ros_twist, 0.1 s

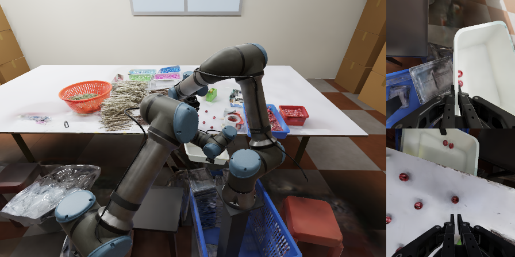R 629 -279 45, 0 0 -100, 3 100 0, 10. L 361 -306 -91, 43 20 -88, 84 -44 31, 7. Camera -499 77 782, 78 -26 -57, -32 -95 0

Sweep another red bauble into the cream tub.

right_twist: {linear: {x: 0.000, y: 0.000, z: 0.000}, angular: {x: 0.00, y: 0.00, z: 0.00}}
right_gripper: {position: 0.010}
left_twist: {linear: {x: 0.000, y: 0.000, z: 0.000}, angular: {x: 0.00, y: 0.00, z: 0.00}}
left_gripper: {position: 0.000}
